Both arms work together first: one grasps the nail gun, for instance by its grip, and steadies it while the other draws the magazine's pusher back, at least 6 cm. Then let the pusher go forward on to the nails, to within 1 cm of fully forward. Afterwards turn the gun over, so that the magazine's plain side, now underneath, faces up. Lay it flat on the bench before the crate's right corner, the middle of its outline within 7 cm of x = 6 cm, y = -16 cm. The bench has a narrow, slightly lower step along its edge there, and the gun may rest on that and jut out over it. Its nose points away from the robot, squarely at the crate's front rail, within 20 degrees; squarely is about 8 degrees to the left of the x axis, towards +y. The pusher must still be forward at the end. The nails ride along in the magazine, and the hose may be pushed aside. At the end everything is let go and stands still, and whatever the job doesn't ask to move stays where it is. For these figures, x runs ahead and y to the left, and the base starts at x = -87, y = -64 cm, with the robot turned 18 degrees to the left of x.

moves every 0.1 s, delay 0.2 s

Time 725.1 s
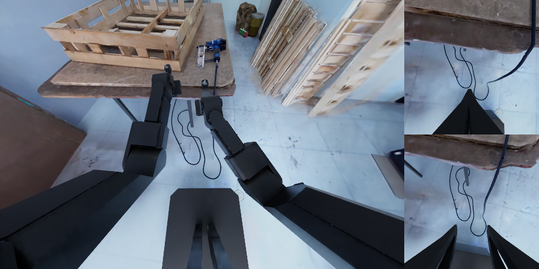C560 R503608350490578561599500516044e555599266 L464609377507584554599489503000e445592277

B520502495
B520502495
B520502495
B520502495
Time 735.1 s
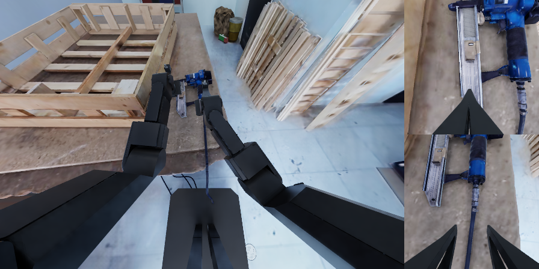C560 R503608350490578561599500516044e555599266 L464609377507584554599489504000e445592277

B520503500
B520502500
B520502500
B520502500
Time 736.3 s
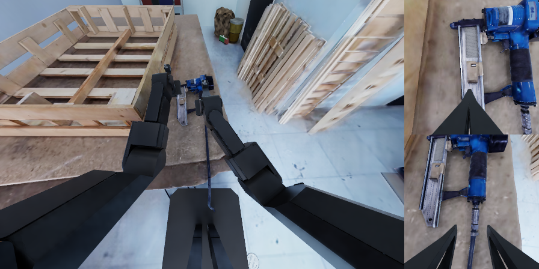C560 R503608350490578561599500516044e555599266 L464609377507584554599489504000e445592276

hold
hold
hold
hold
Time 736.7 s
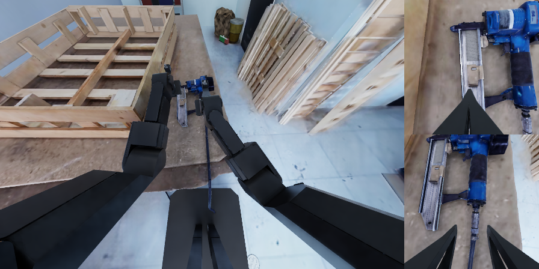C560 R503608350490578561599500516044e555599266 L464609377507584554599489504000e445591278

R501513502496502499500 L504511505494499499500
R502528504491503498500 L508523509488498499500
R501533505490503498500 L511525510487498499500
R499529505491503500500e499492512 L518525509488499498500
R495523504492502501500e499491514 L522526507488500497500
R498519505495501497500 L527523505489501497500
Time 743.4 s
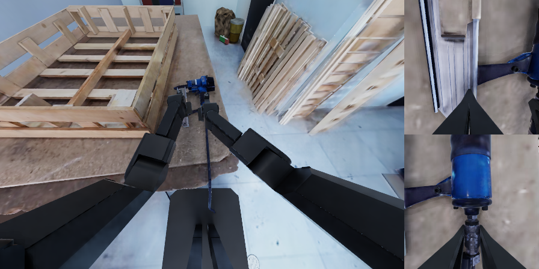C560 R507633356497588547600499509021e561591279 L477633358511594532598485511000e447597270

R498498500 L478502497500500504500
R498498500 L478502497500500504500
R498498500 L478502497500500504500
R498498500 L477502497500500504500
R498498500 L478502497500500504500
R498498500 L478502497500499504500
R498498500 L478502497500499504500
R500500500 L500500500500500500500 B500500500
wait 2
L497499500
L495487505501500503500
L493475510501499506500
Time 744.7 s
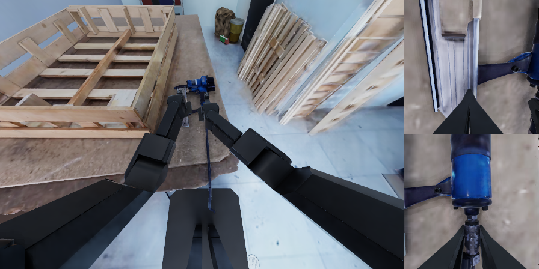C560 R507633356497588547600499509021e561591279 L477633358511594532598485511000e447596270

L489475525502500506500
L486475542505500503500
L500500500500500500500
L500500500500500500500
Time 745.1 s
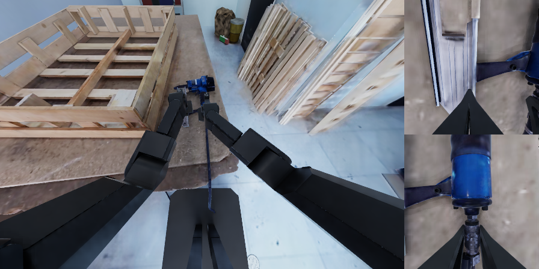C560 R507633356497588548600499509021e561591279 L477632359508595529599488510000e447595272

L502510489
L496504500
L496503501
L496503501
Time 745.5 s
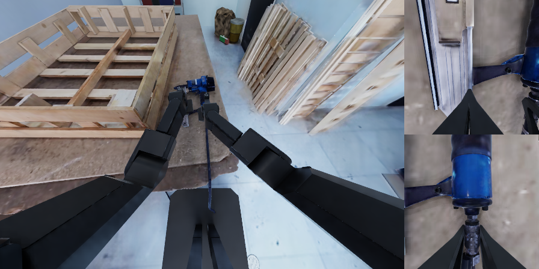C560 R507633356496588548600499509021e562591279 L478630360509595530599487510000e447595273

L496497501
L496492501
L496487502
L496482504
L496485505e491494506
L495487507503499501500e491494506
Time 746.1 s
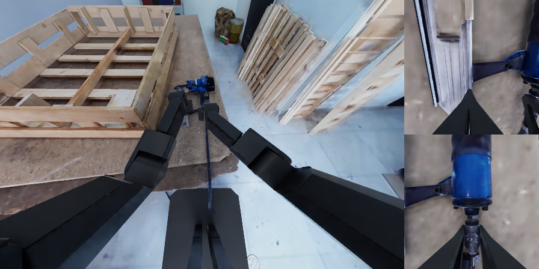C560 R507633356496588548600499509021e562591279 L478630358510596526599487509000e447595273

L489490507503499502500
L483491508503498503500
L483491508503498503500
L483492508503497503500
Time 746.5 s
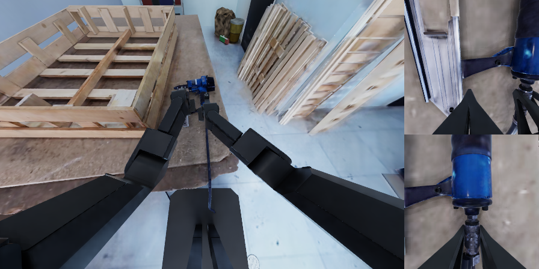C560 R507633356496588548600499509021e562591279 L482629357511596526599486508000e447594274

L484493507502498502500
L485496504501499502500
L484499502501498502500
L488500501
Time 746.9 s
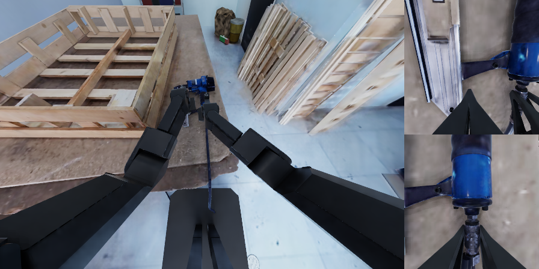C560 R507633356496588548600499509021e562591279 L481627359511595528599486509000e446594274

L495500500
hold
hold
L494500513
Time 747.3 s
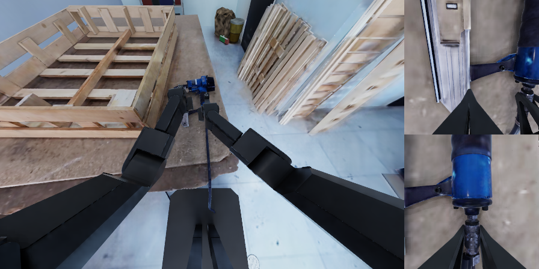C560 R507633356496588548600499509021e562591279 L478627359510595529599487510000e445592276

L490499526500499501500
L486498535500498502500
L488500534
L489504529498498500500
L490506525497497500500
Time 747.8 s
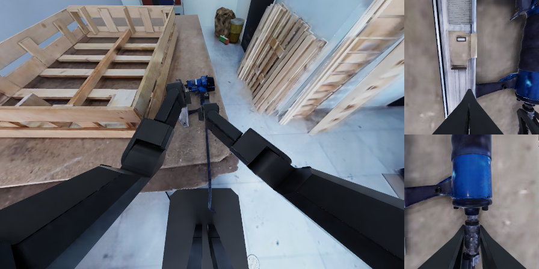C560 R507633356496588548600499509021e562591279 L474625372507594533599489510000e445587283

L495504517497499499500
L500507512498500499500e500483515
L502510510
L498509505
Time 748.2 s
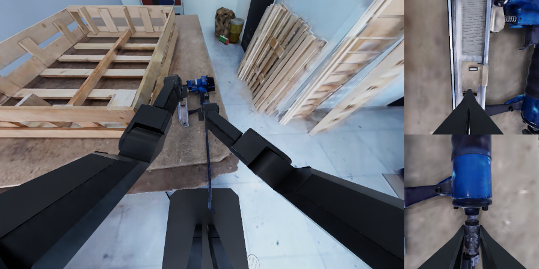C560 R507633356496588548600499509021e562591279 L470625381507594533599489512000e445580290

L499509501
L503511499
L503511498
L505506498
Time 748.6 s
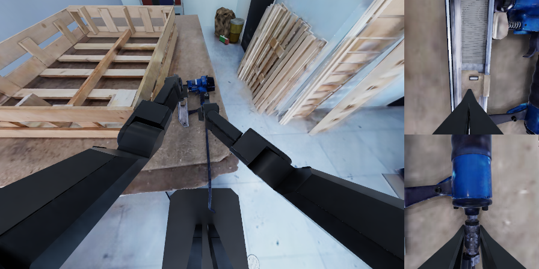C560 R507633356496588548600499509021e562591279 L468629383504594533599491512000e445577292

L506508497
L506511497
L506514496
L507514495497500498500
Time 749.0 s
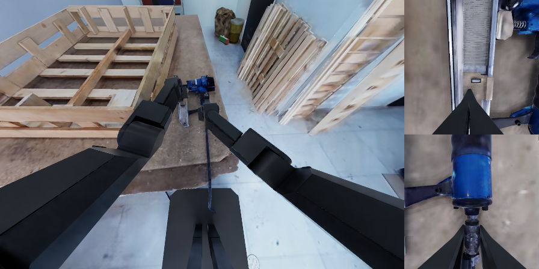C560 R507633356496588548600499509021e561591279 L468629384504594534599491512000e445577293

L508514493497500498500
L508514492497500499500
L509513491496500499500
L509513491496500499500
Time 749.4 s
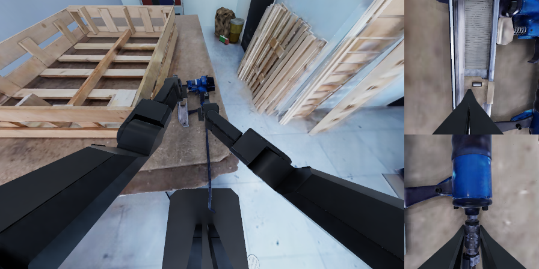C560 R507633356496588548600499509021e561591279 L467629385504594535599491512000e445576294

L509513491496500498500
L510513491497500498500
L510513491497500499500
L510513491497500499500
L510513491496501499500
L510513491496501499500
L510513491496501499500
L510512491497501498500
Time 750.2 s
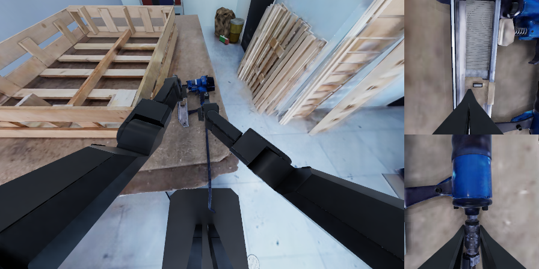C560 R507633356496588548600499509021e561591279 L467629385504594535599491513000e445576294

L510513491497500498500
L511513483497500499500
L512514476497501499500
L513514472497502498500
L511514471497502499500
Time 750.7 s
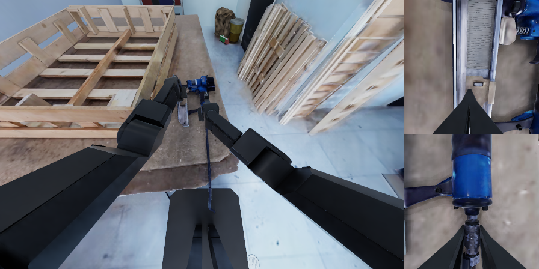C560 R507633356496588548600499509021e561591279 L468629383504594535598490514000e445578292

L509514478497502500500
L508514479497502500500
L507514478496502500500
L507514477497502500500
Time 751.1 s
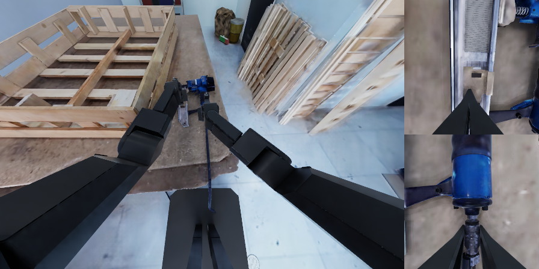C560 R507633356496588548600499509021e561591279 L469630378505594535598489514000e444583287

L506513482497502500500
L505513483496501500500
L505513482496501500500
L505513481497502500500
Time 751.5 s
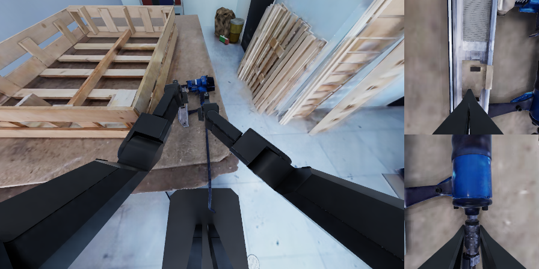C560 R507633356496588548600499509021e561591279 L470630375506594535598489514000e443586284

L505513481497502500500
L505513481497502501500
L505513484496501501500
L504513487496501500500e496502496
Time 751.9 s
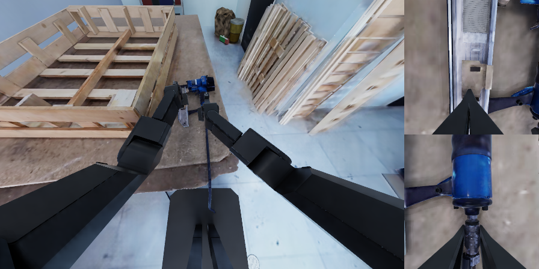C560 R507633356496588548600499509021e561591279 L470630372506593535598489513000e442587282

L504513489496501500500e497501497
L503513489496502500500
L503512489496501500500
L503512489496501500500
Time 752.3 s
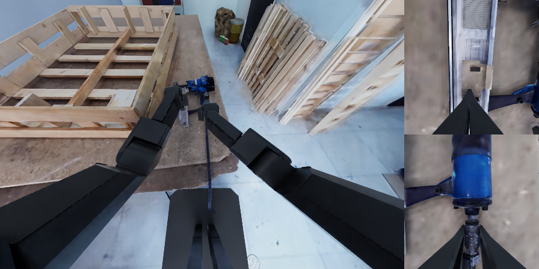C560 R507633356496588548600499509021e561591279 L470630371505593535598489514000e441588281

L503512490497501500500
L503512490497501500500
L503512490497501500500
L503512490497501500500
L503512490497501500500
L503512490497501500500
L503512490497501500500
L504513482497501500500
L505514474497501500500
L505513477497502500500
L505513478497502501500
L504513477496501501500
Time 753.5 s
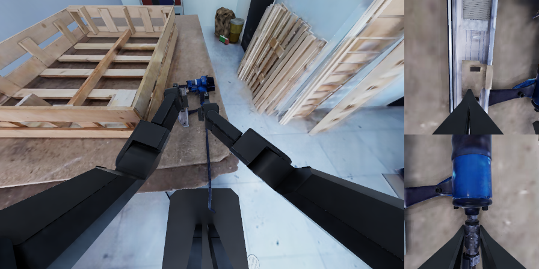C560 R507633356496588548600499509021e561591279 L470631367506593535598489514000e441590278

L505513476497501500500
L504512482497501500500
L505512483497501500500
L504513482496501501500
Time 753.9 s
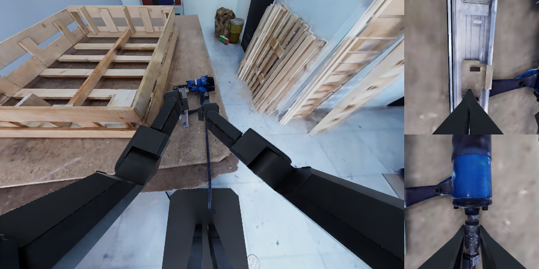C560 R507633356496588548600499509021e561591279 L471631363506593535598489513000e440592275

L505512481496502501500e494504492
L505512481497502500500e493503492
L504512481497502499500
L504512484497501500500
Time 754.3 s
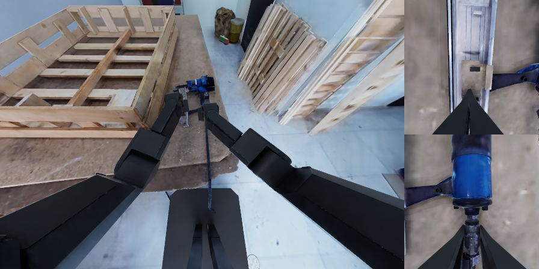C560 R507633356496588548600499509021e561591279 L471631361505594535599490513000e439593273

L503512487496501500500
L503512488496501500500
L503512489496501500500
L503511489496501500500
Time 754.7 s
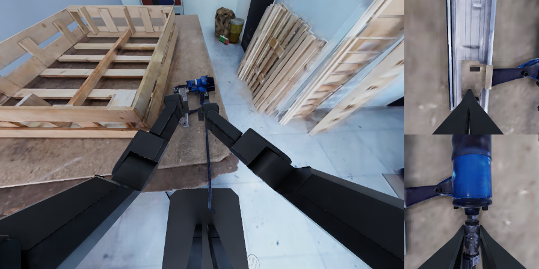C560 R507633356496588548600499509021e561591279 L471632359505594535599490513000e438593273

L503512489496501500500
L503511489497501500500
L503511489497501500500
L503512489497501500500
L503511489497501500500
L503511489496501500500
L503511490496501500500
L503511490497501500500
L503511490497501500500
L502509499497501500500
L501506509497501500500
L500505520496500500500
L499504525496500500500
L503503528497500499500
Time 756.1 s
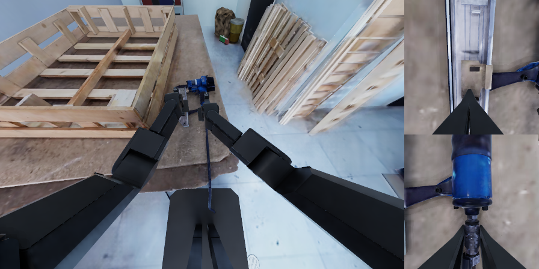C560 R507633356496588548600499509021e561591279 L470631364504594535599491512000e438591276

L506502528497499498500
L510500527497500497500
L518494530499501497500
Re503495505 L521481514
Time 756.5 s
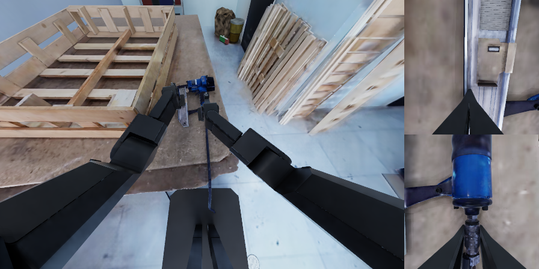C560 R506632356496588548600499510021e561591279 L464633375503595532599493513000e439584285

Re503495506 L523467498500501497500
L525462496504503497500
R503501500 L518464489511503499500
R503501500 L511467480515502501500
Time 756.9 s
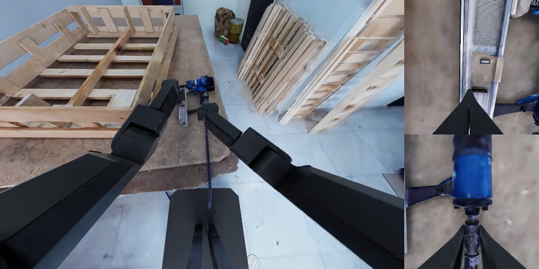C560 R506632356496588548600500509021e562590280 L467626376504596529599491514000e440582287

R503501500 L506478482511502501500
R502501500 L497481481513501502500
R502500500 L495476479518501503500e479516470
L499482477515502502500e480514471
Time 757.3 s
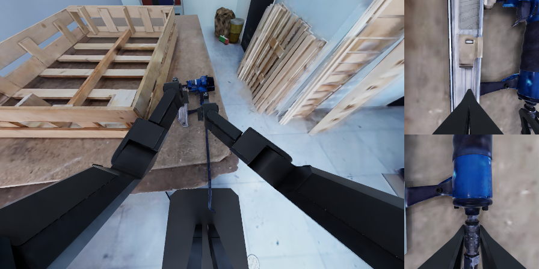C560 R506632356496588548600500509021e562590280 L470620368502591541599492512000e437589277

L499487473514502503500
L499479474519501503500
L502480476515502502500
Re502495505 L501486472513502502500
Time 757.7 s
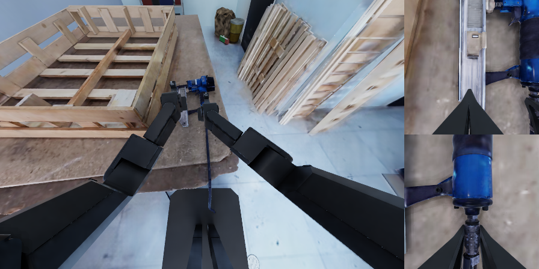C560 R506633356496588548600500510021e562590281 L469616357499580560599494510000e432595266

Re502495505 L499480473518501503500
L499481475515502502500
R498490502501499500490 L501488471512502502500
R498482503502498501490 L499481471517501503500
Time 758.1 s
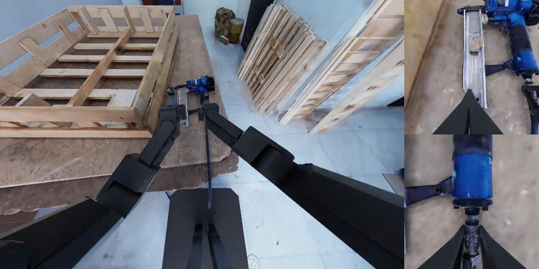C560 R506633356496588547600499510021e563589282 L469615345497570572600496508000e429601252

R498483503 L500483474514502501500
R495471505505499502490 L500490474510502501500
R493459509509499503490 L498484479513501502500
R492447510513499504490 L499483485510501502500
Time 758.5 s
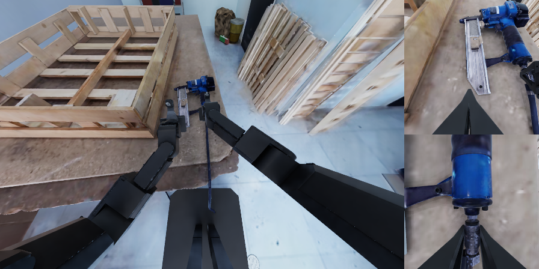C560 R508631355497589546599498511021e565588282 L469612336495556583600498507000e426603239

R491439509514498504490 L501493490504501501500
R490444508512498504490 L499490499504500500500
R491445504513498504490 L498489501504500500500
R491443500514499504490 L499489502
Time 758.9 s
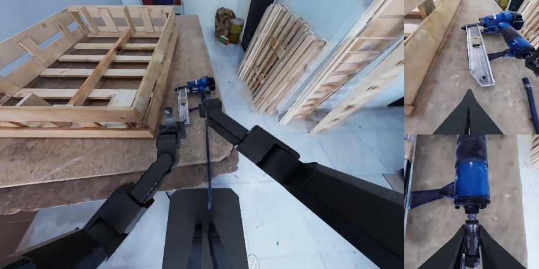C560 R508620355496584554599497511021e568587282 L469610331494550587600500507000e425604233

R491442498514498505490 L499491502
R490441497515498506490 L499491502
R491438496515498505490 L499491502
R490439495515497505490 L498492502
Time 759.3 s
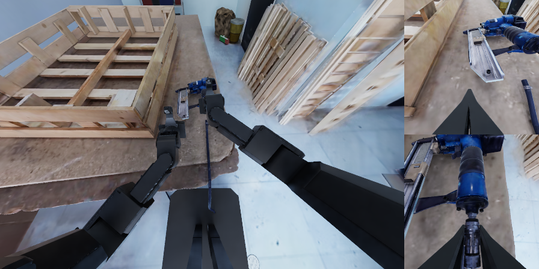C560 R509608353497578563599496510021e571586283 L469610331495549587600499507000e425604233

R490437497516497506490 L499495501
R490435498517498506490 L500497500
R490436499517498506490 L500498500
R489436507518497505490 L508497510503500500514
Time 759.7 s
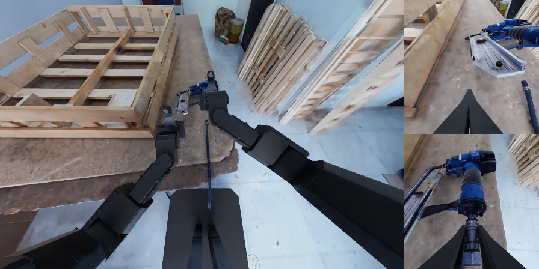C560 R509594350496569572600496509021e573585284 L469609331495548588600500506000e425604234

R489437514518498505490 L516496520506499500513
R489440516518498505490 L521497524506498500512
R489445521515499505490 L530499526506498498520
R488451526511499505490 L543499528507499495519
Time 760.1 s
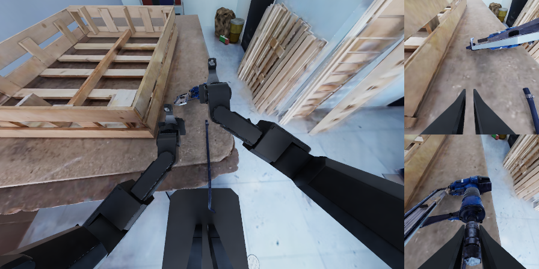C560 R509581354495557582600495509021e573582287 L467606337491540591600505508012e427604237

R487452533510500505490 L547498530507499495511
R489461524508500505490 L537499521504499496500
R490468523505500505490 L536499520504500496519
R490470528504499504490 L539497524507499496519
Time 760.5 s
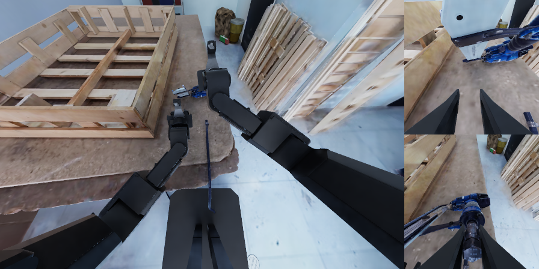C560 R507573363495551586600496508021e570577292 L476605347489529595599504511030e436605245

R489467536504500503490 L546496530507499496512e550500523
R491475525503501503490 L542498521503500495500
R492480524502501503490 L538499520503500495519
R492482527502500503490 L536497525506499496519
